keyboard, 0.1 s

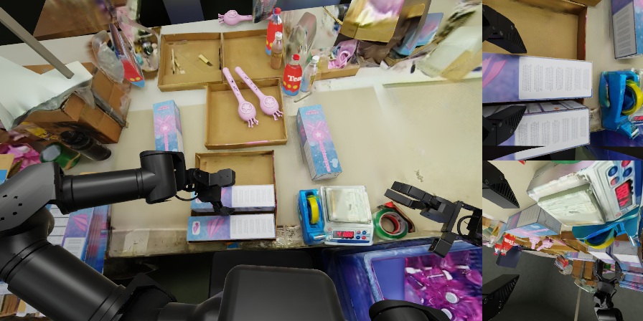R 420 734 181, -78 25 57, -32 -95 -2, 107. L -95 802 167, 40 92 0, 2 -1 -100, 92. Camera 909, -7 93 36, 100 8 0

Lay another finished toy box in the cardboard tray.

L> a5 r6 w5 q4 z2
